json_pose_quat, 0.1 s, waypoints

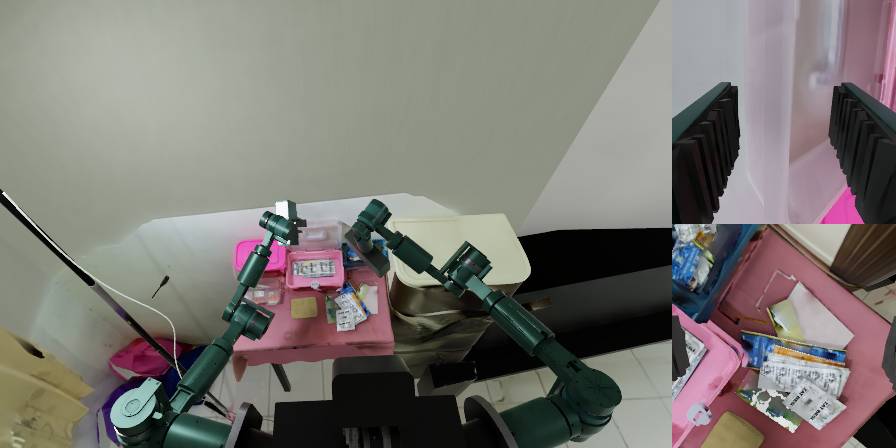R 510 -74 228, 27 -16 -95, -78 -62 -11, 80. L 706 175 203, 56 -21 -80, -82 -4 -57, 38. Camera -126 46 1221, 63 -1 -77, -4 -100 -2
{"right": {"position": [0.510, -0.074, 0.228], "rotation": [0.015, 0.885, -0.438, 0.158], "gripper": 0.080}, "left": {"position": [0.706, 0.175, 0.203], "rotation": [0.135, -0.661, 0.681, -0.286], "gripper": 0.038}}

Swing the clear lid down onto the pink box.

{"right": {"rotation": [0.014, 0.882, -0.443, 0.158]}, "left": {"position": [0.704, 0.175, 0.198], "rotation": [0.135, -0.661, 0.681, -0.287], "gripper": 0.036}}
